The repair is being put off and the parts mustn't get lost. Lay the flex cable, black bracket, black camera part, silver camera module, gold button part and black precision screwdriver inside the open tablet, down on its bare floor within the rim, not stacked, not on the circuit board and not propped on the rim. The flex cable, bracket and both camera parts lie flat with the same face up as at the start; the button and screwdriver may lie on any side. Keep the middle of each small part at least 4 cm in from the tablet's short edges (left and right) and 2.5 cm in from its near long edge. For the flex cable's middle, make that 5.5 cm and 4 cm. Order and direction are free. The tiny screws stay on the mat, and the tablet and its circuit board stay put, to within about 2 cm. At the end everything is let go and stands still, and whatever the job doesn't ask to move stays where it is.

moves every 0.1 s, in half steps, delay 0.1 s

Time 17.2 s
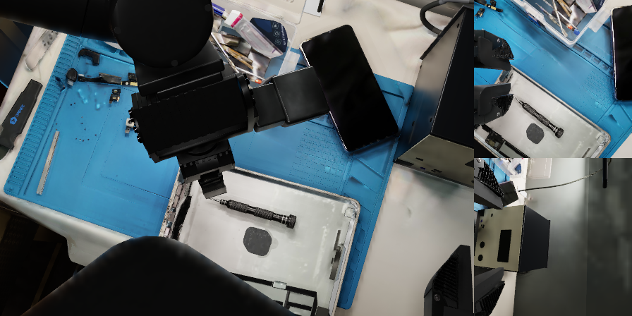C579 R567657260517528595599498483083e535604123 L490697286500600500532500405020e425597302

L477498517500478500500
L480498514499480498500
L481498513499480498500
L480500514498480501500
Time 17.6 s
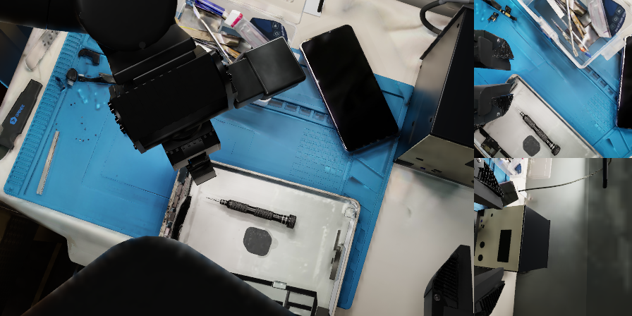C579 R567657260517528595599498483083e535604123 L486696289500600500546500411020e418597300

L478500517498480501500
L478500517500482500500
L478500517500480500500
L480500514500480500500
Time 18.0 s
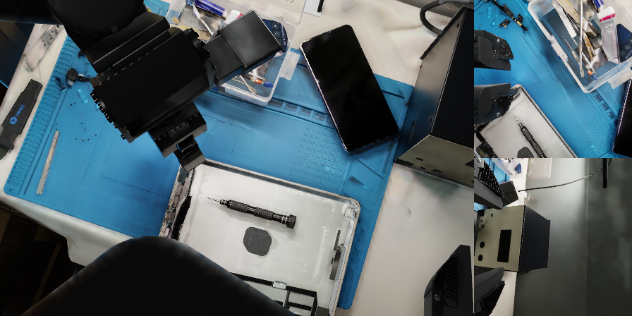C579 R567657260517528595599498483083e535604123 L482696293500600500557500418020e412596298

L478502517500480500500
L480502514499482498500
L478500517500480500500
L478500515500478500500
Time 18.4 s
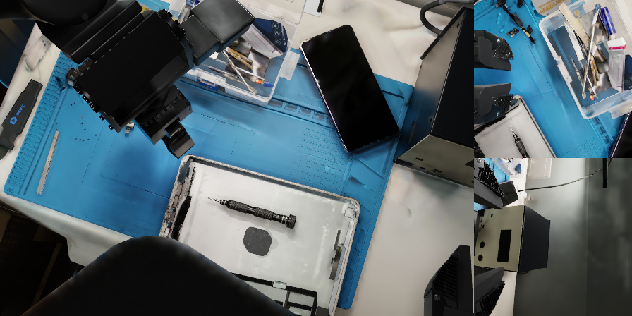C579 R567657260517528595599498483083e535604123 L477697296500600500568500427020e407596296

L478502517500480500500
L480502514498482501500
L480502516500480500500e477510483
L477504519500478500500e474510482
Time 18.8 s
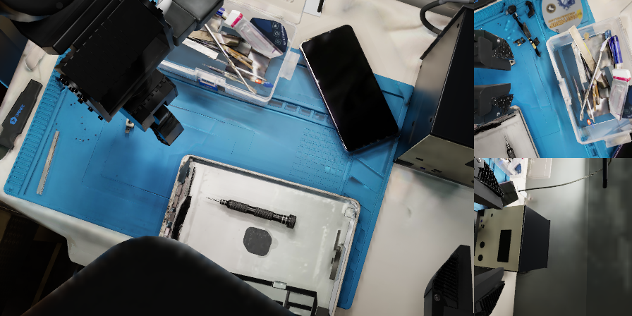C579 R567657260517528595599498483083e535604123 L473697300500600500577500437020e402596294

L478506515497478499500
L480504516500480500500
L480504516500482500500
L480504516500482500500
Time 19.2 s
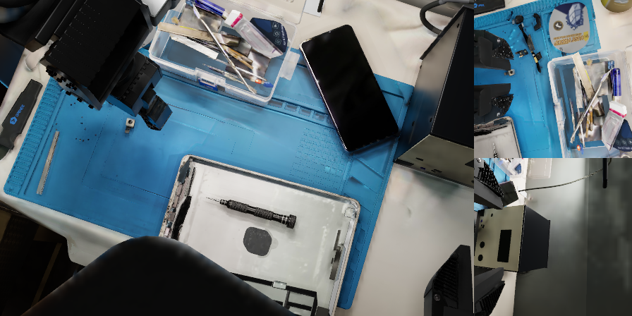C579 R567657260517528595599498483083e535604123 L469698303500600500586500448020e398597291

L480504516500482500500
L481504513500484500500
L485504512500486500500
L487504511500486500500
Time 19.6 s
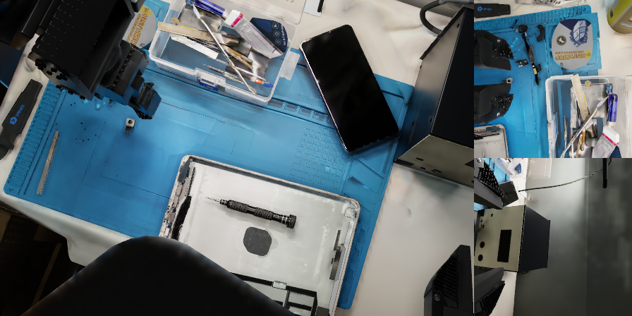C579 R567657260517528595599498483083e535604123 L465699306500600500591500458020e395596289

L486504509500488500500
L486504509500490500500
L490504508498490501500
L492504507497490499500
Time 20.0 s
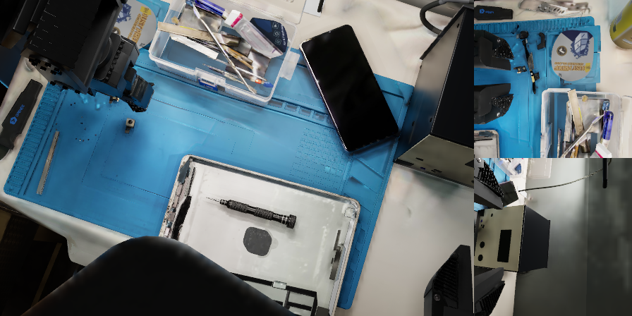C579 R567657260517528595599498483083e535604123 L463700308500600500594500465020e393596288

L492504507500492500500
L490504508500492500500
L491504505500492500500
L492504507500492500500
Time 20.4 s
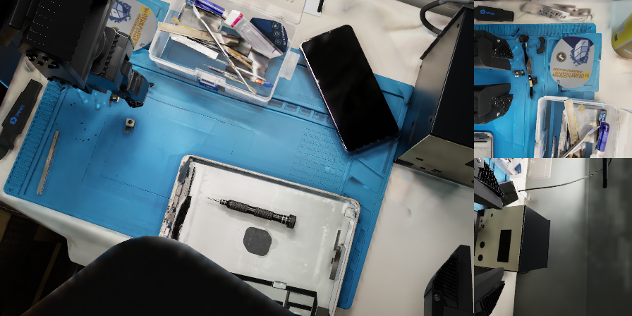C579 R567657260517528595599498483083e535604123 L461700309500600500596500470020e393596287

L495502504500494500500
L495502504
L495506504500496500500
L493508505500494500500
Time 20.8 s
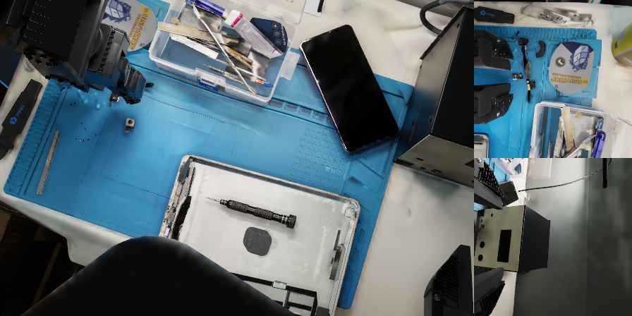C579 R567657260517528595599498483083e535604123 L460701310500600500596500474020e392596287

L493508505
L493508505500496500500
L493506505
L494504502
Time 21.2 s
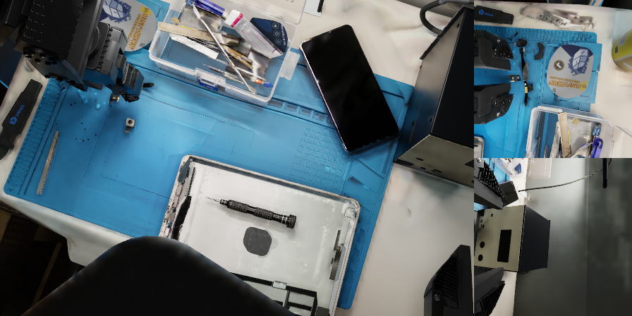C579 R567657260517528595599498483083e535604123 L459702311500600501597500476020e392597286

L496502501
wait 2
L500506500500496500500
L502510499
L504512499498496501500
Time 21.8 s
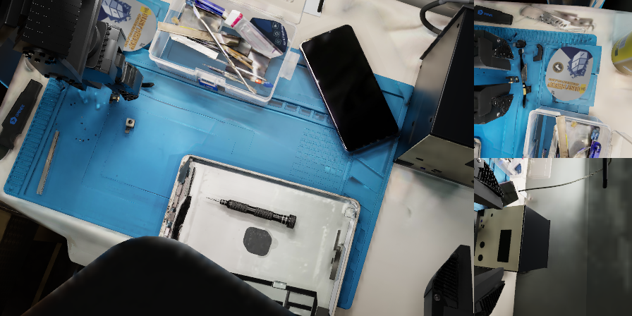C579 R567657260517528595599498483083e535604123 L459703311500600501598500478020e392597286

L506512498497496499500
L506510498499496498500
L504506499
L502508499
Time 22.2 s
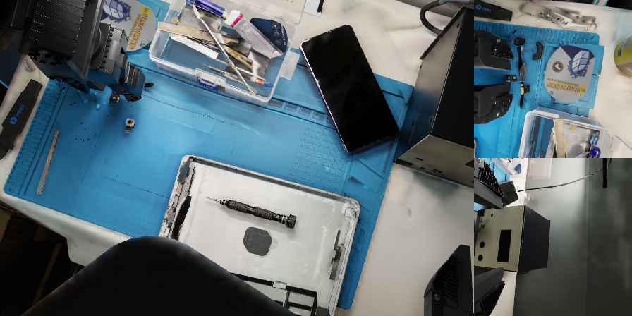C579 R567657260517528595599498483083e535604123 L460705311501600500598499480020e392598286

L502510499
L499510498
L502510499
L502512499
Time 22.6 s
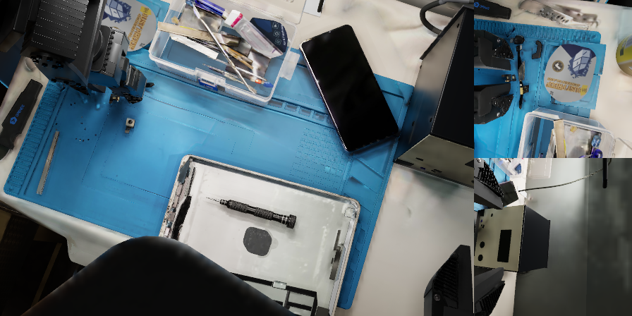C579 R567657260517528595599498483083e535604123 L460706311501600500598499480020e393598287

L502510499
L500508500
L500508500
L500508500
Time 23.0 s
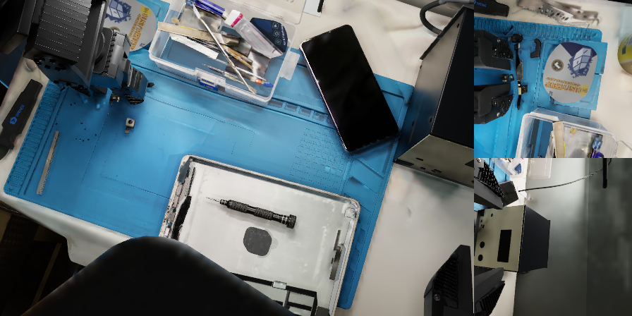C579 R567657260517528595599498483083e535604123 L460708311501600500598499480020e393599287

L502506499500500500495
L502502499500500500495
L502502499500500500495
L500502500500500500495
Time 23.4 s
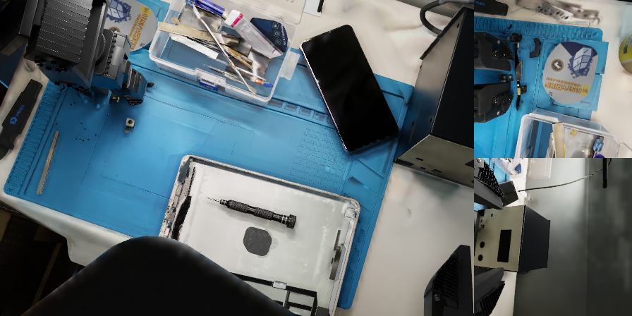C579 R567657260517528595599498483083e535604123 L460709311501600500598499480017e394599287

L500502500500500500495
L500502500501498502495
L500502500501498502495
L499502498500500500495
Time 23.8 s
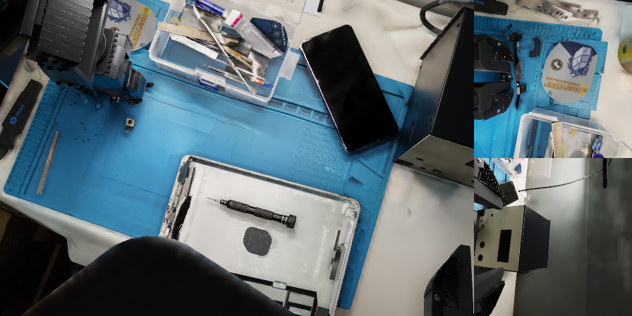C579 R567657260517528595599498483083e535604123 L460709311501600500598499481013e394599287

L497502499498500501495
L497502499498500501495
L497502499500500500495
L497502499500500500495
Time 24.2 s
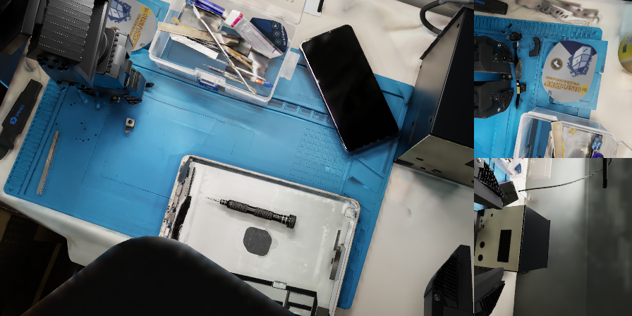C579 R567657260517528595599498483083e535604123 L460709311501600500598499481011e394600287

L497502499501500502508
L497502499
L497502497
L499502496
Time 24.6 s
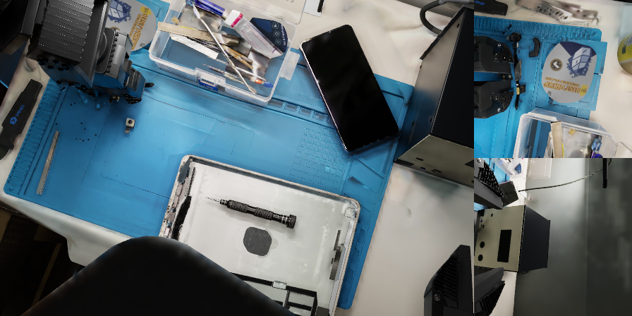C579 R567657260517528595599498483083e535604123 L460709312501600500598500481011e394599287

L499502496
L499502496
L499502496
L499502496
L499502496
L502488493
L505472490
L526456473499502498500
L543448461501504497500
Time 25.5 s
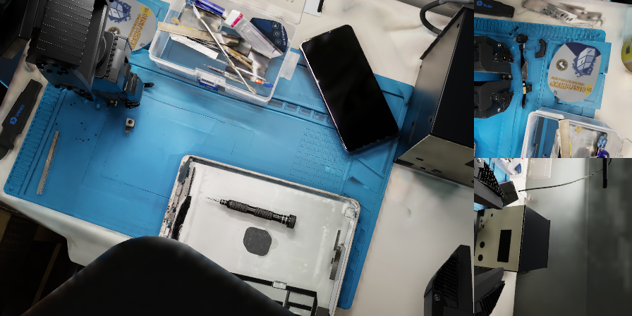C579 R567657260517528595599498483083e535604123 L460706309499600500598501480011e393599287

L538464460499506498500
L526482473
L523490481
L524490478
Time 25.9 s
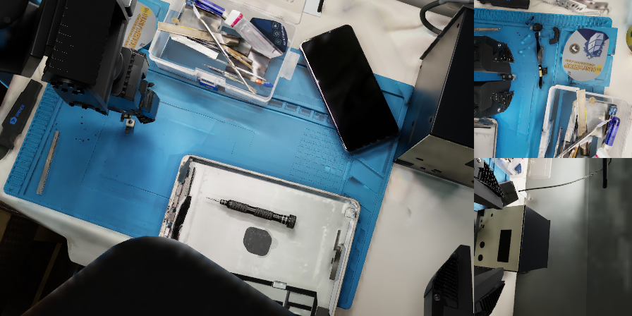C579 R567657260517528595599498483083e535604123 L466700302500600500598500478011e393598287

L523490476499502498500
L523490476
L523490476499504498500
L519492482
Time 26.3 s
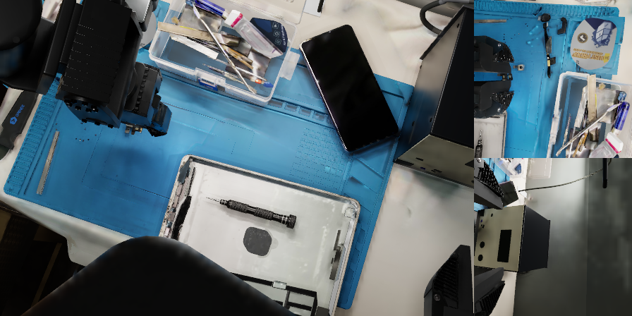C579 R567657260517528595599498483083e535604123 L470699298500600500597500477011e394599287

L519494482e504514499
L520496480e506516498
L523496476499502498500
L523496476
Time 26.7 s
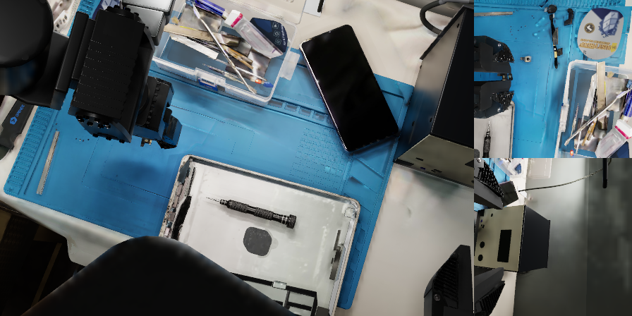C579 R567657260517528595599498483083e535604123 L473698294500600499597500476011e395601287

L524496478502504499500
L523496476
L521496475
L516496481
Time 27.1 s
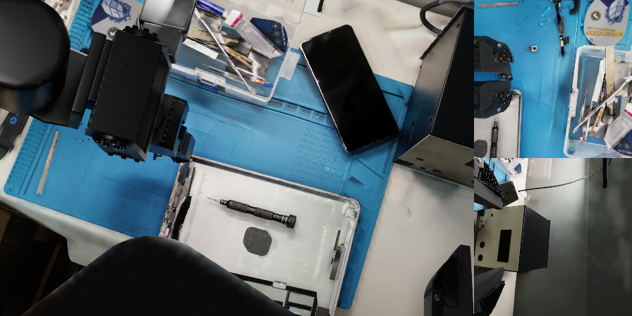C579 R567657260517528595599498483083e535604123 L477697289500600500597500475011e397603288

L516498481
L520500480500504500500
L523502475
L521502475
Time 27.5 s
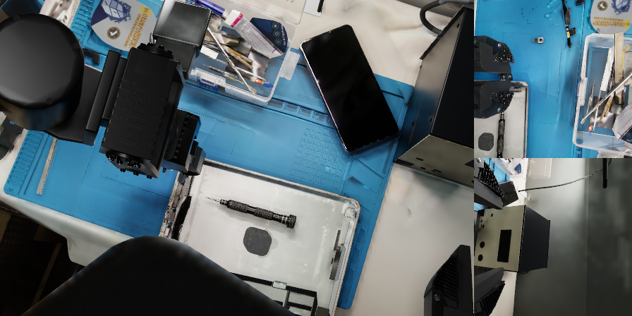C579 R567657260517528595599498483083e535604123 L480697285500600500596500473011e400605289

L521502475e519500510
L521500475499502498500e520498514
L520498480
L518502480500504500500
